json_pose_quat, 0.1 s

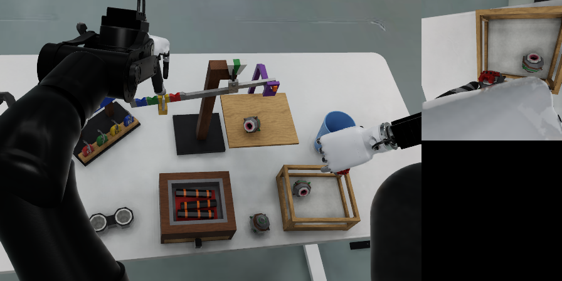R 402 -223 80, -10 -27 -96, -1 96 -27, 40, tips -45 117 186, -46 177 203, -49 123 148, -68 130 137, -88 137 128. L 507 175 229, -19 -44 -88, 98 -11 -16, 38, tips 36 108 189, 39 182 200, 43 125 148, 65 130 140, 85 134 133. Camera 21 201 850, 50 -15 -86, -7 -99 13
{"right": {"position": [0.402, -0.223, 0.080], "rotation": [0.049, -0.002, -0.989, 0.138], "gripper": 0.040, "thumb": [-0.045, 0.117, 0.186], "index": [-0.046, 0.177, 0.203], "middle": [-0.049, 0.123, 0.148], "ring": [-0.068, 0.130, 0.137], "little": [-0.088, 0.137, 0.128]}, "left": {"position": [0.507, 0.175, 0.229], "rotation": [0.100, 0.709, 0.660, -0.226], "gripper": 0.038, "thumb": [0.036, 0.108, 0.189], "index": [0.039, 0.182, 0.200], "middle": [0.043, 0.125, 0.148], "ring": [0.065, 0.130, 0.140], "little": [0.085, 0.134, 0.133]}}

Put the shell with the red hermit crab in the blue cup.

{"right": {"position": [0.433, -0.232, 0.105], "rotation": [0.083, -0.157, -0.982, 0.060], "gripper": 0.000}, "left": {"rotation": [0.101, 0.709, 0.660, -0.226], "gripper": 0.042, "thumb": [0.036, 0.109, 0.189]}}
